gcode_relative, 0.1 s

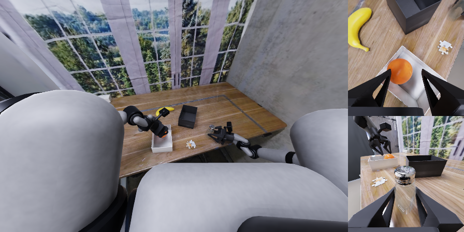R 430 -182 44, 37 92 -8, 93 -37 -1, 46. L 418 123 88, 34 -40 -85, -72 -69 4, 72. Base. Camera 63 63 571, 69 -1 -72, -1 -100 1

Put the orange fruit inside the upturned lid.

T1 G91 G1 X-0.7 Y0.3 Z-0.8 A0.1 B-0.2 C0.0 S34.7
T2 G91 G1 X-0.1 Y-0.2 Z-0.4 A0.0 B-0.2 C-0.3 S86.0
